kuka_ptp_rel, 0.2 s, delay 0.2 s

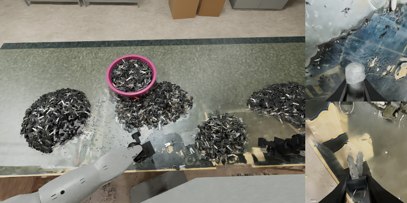R joints -16 -94 95 101 -41 -14 3, 80 -588 72, 0 -1 -100, 75 -66 1, 28. L joints 35 39 -92 -102 120 7 -51, 312 9 51, 8 -26 -96, 7 -96 26, 21. Torso joints -54. Base. Head -20 63. Camera 179 33 897, 43 -16 -89, -35 -94 0

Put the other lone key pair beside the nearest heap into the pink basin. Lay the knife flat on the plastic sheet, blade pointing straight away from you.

R: PTP_REL {A1 -0.31, A2 -0.94, A3 -0.42, A4 1.04, A5 0.03, A6 -0.55, A7 0.18}
R: GRIP(11.8)
L: PTP_REL {A1 -0.02, A2 1.01, A3 0.34, A4 -0.51, A5 -0.52, A6 0.00, A7 1.96}
L: GRIP(7.8)
